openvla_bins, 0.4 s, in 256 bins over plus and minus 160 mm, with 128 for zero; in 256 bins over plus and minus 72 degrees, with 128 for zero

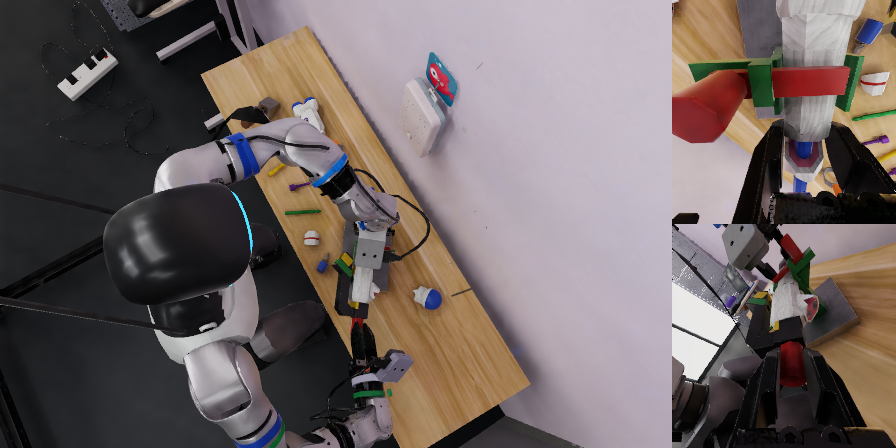R 49 201 936, -11 -87 48, 72 27 65, 19. L 64 16 997, -5 24 97, -99 -14 -2, 32. Camera 1067, 0 -27 -96

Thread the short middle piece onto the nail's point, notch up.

128 131 129 126 128 128 0 129 124 129 130 128 127 142
